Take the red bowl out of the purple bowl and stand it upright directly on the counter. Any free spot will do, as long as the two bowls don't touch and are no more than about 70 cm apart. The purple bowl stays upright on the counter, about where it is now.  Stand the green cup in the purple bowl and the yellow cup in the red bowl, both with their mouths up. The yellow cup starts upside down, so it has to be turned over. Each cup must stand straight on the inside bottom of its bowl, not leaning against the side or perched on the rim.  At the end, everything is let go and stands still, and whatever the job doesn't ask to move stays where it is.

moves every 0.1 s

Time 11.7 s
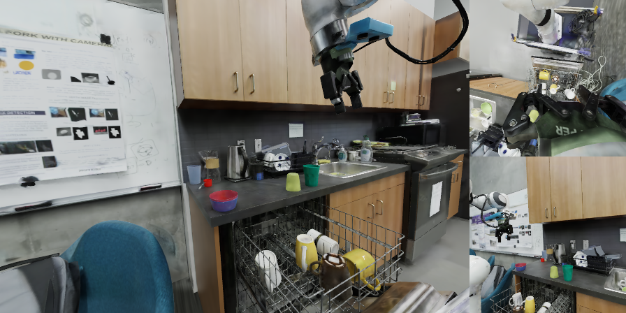C507 R579491359524597492416517449089e645430280

R492500503500500500460
R485500507500499500460
R471505513501493501460
R460509519501487502468
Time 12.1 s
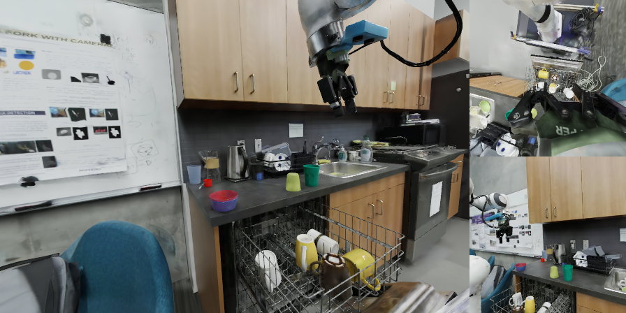C507 R576491360524597493417517448067e645430281

R448516524502478502477
R441522529502473502487
R435529533502469502500
R431534536502467503500
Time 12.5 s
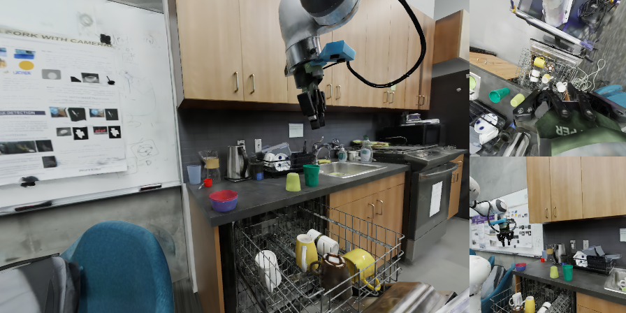C507 R561498366521598501430516430044e639427290

R429538537502465503500
R428540537503465503500
R428541537503465503500
R427541536503465503500
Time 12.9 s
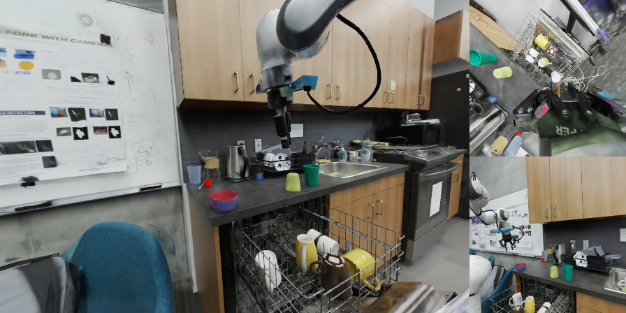C507 R538512377514598511461516409044e628426306

R427541536502465503500
R426541536502465503500
R425542536502465503500
R425542536503465503500
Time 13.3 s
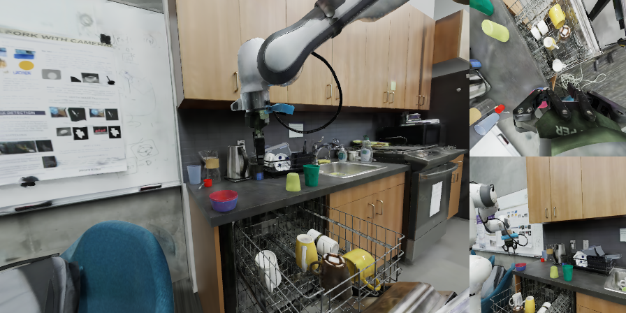C507 R520524385507598517490517402044e619428319

R429542534502468504500
R433542532502470504500
R441539529502474503500
R447536526502477503500
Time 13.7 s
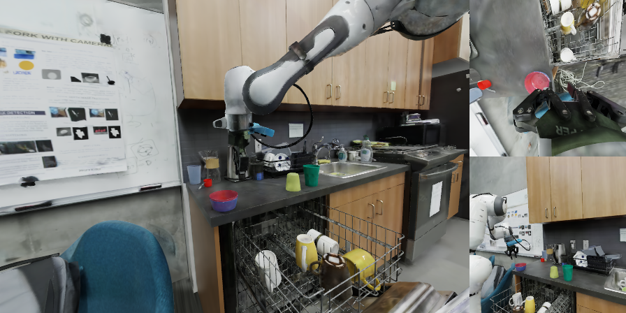C507 R501539394497598520522520405044e607436334

R456530521502481502500
R463525518502484502500
R474518514502490502500
R483513510502494501500
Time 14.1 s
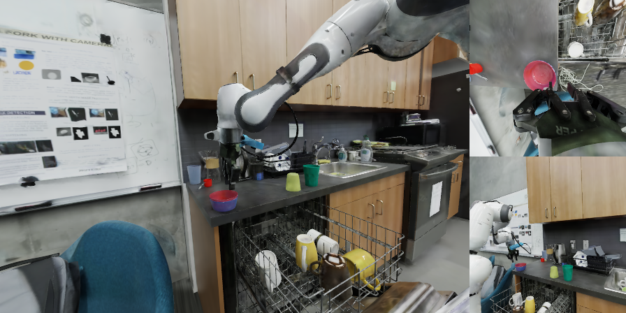C507 R492548397493598519535520408044e601442342

R490506508502496501500
R493501507502497501500
R495498506
R496496506
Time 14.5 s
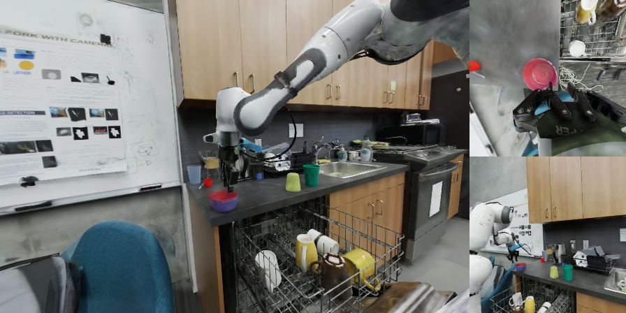C507 R491549397492598519536520409044e599444343

R496497506
R496497506
R497498505
R498499504
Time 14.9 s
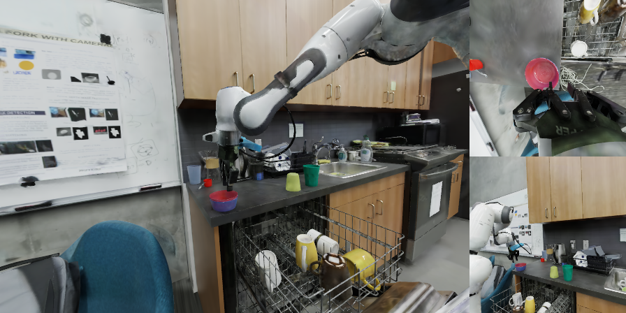C507 R490549398491598520537522410044e599444343

R499500502
hold
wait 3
R501510502
R501517504
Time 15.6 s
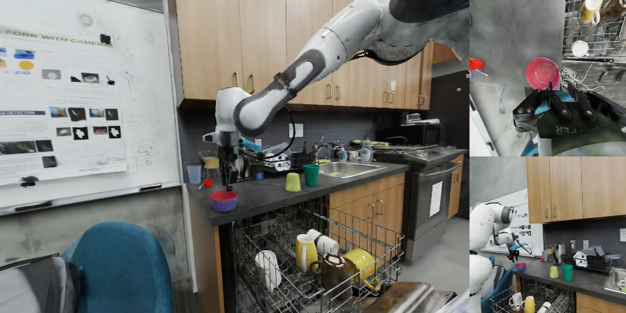C507 R490549399491597521538522410044e599444344

R501523505
R501519504
R501517502
R501513500
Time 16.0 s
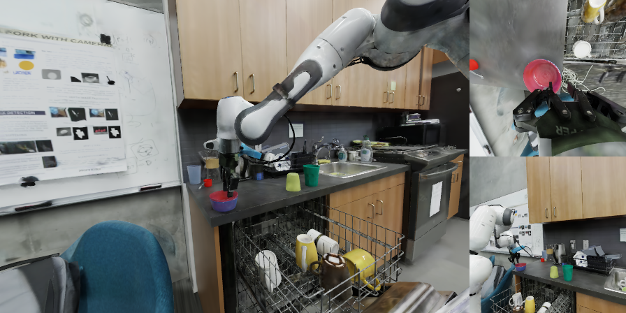C507 R490556401491598520538522410044e597446346

R500511499
R500510498
R501510498
R501510499
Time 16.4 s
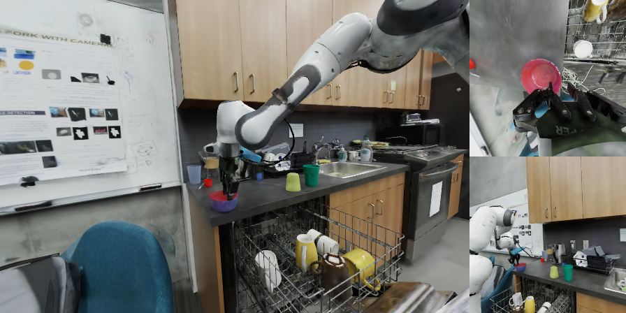C507 R490559401491598520539522411044e596448347

R501510499
R502508499
R502505498500503500500
R502502498500503500500
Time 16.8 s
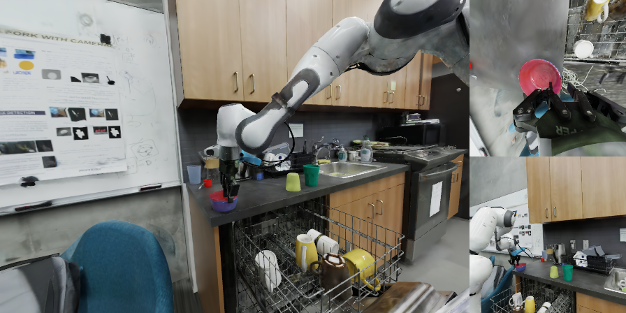C507 R490561401491598520539522411044e596449347

R501500498
R501499499
R501499499
R502499499
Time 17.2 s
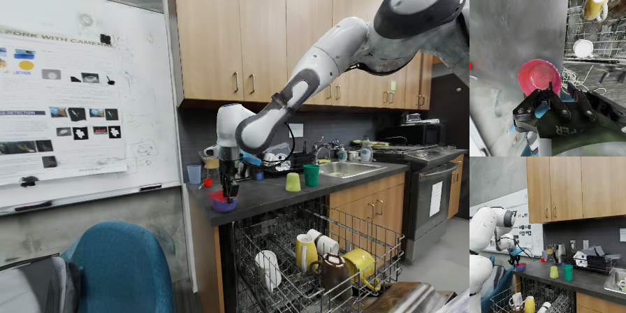C507 R490561401492598520538522410044e596449347

R502499499
R502499499
R502499499
R502499499
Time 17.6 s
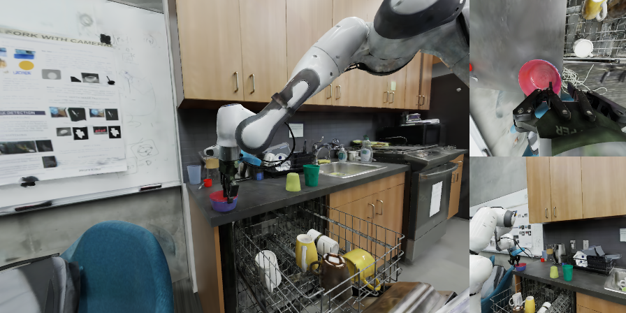C507 R490561401492598520537522410044e596449347

R502499499
R502499499
R502499499
R503499498500500500492
R503498497500500500492
R503498497500500500460
R503498498500500500464
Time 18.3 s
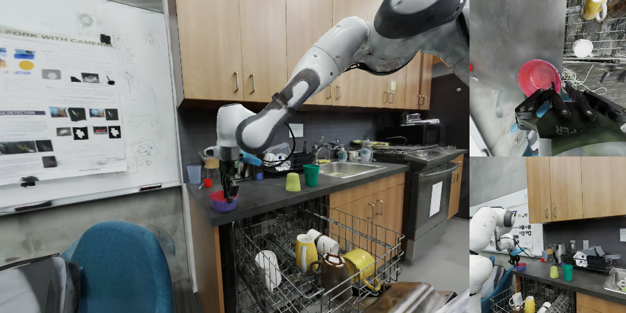C507 R490561400492598520537522410028e596449347

R502498498500500500467
R502499498500500500477
R502499498500500500486
R502499499
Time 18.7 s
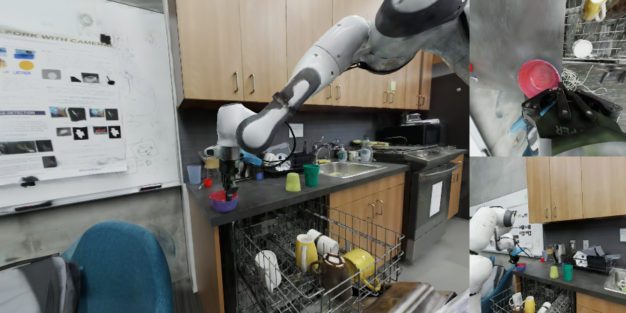C507 R490561400492598520537522410003e596448347

hold
hold
hold
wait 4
R499483500
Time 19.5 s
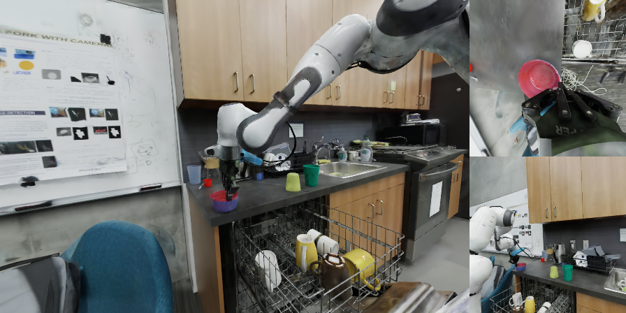C507 R491560400492597521537522410003e597447346

R499466500
R499451500
R501442498
R502456497
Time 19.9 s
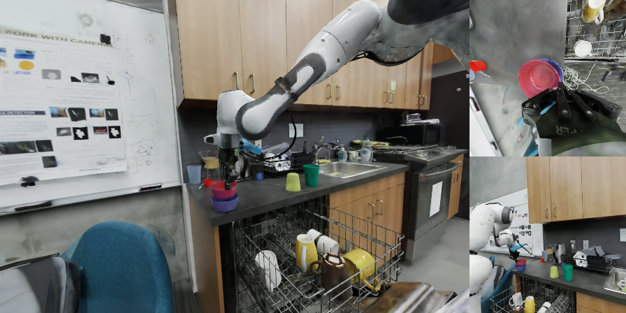C507 R490548401490597523536525410003e599444343

R502474496497499498497
R502491496497498498497
R501501496496498498497
R501504496496498498497
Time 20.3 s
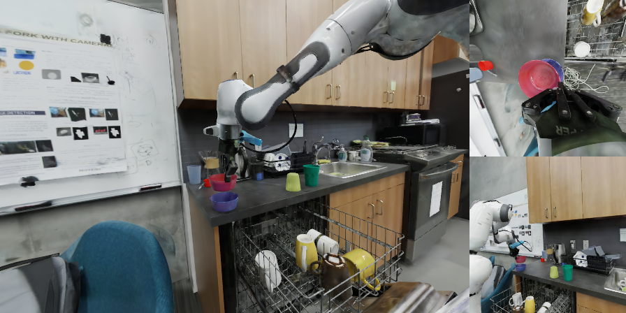C507 R491543401490597524536526410003e601442341

R500504496496498498497
R499503497497499498497
R497502499
R496501500
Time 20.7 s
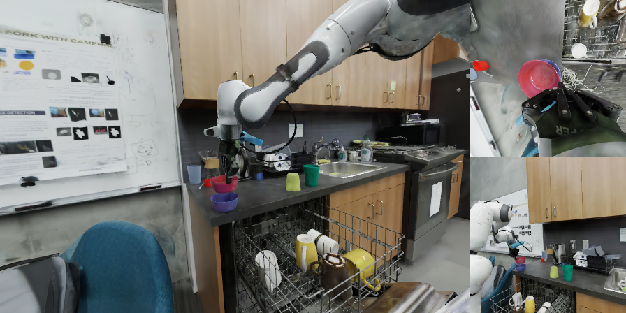C507 R492544400492597521537523410003e601442341

R495500501
R496500502
R498500502
hold
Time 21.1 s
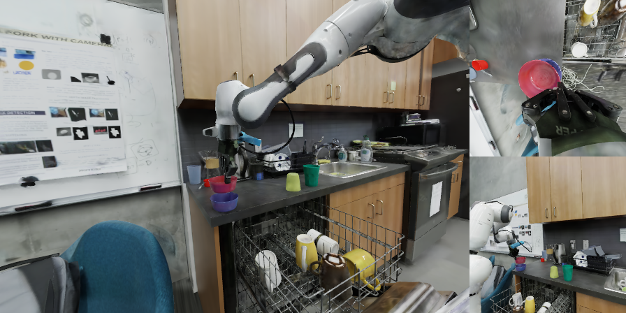C507 R490544400492598521537522410003e600443342

hold
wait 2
R508496503
R515492507
R528491514
